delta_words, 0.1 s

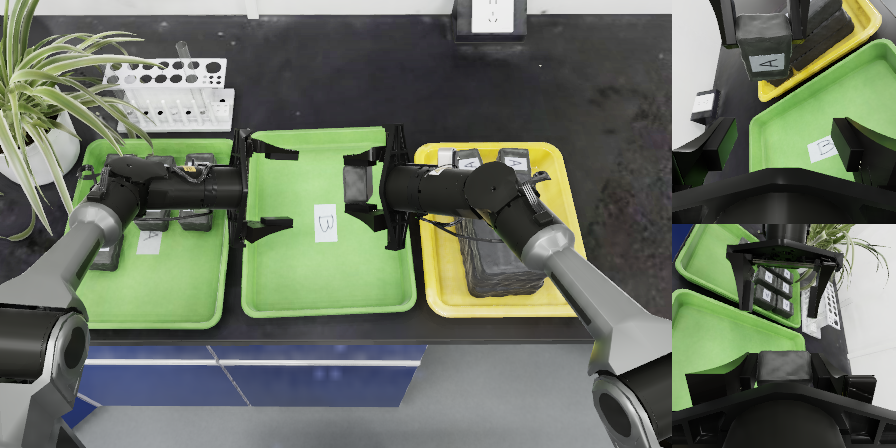R 22 667 424, -71 55 43, -3 -64 77, 53. L -77 697 436, 85 45 27, -9 64 -76, 84. Camera 896, -1 88 48, 100 1 0

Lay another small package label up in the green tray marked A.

R left 17 up 12 near 10 tipnear 2 ccw 2 tipleft 4 close 41 L right 16 up 19 near 7 tipnear 3 cw 1 tipright 6 open 1
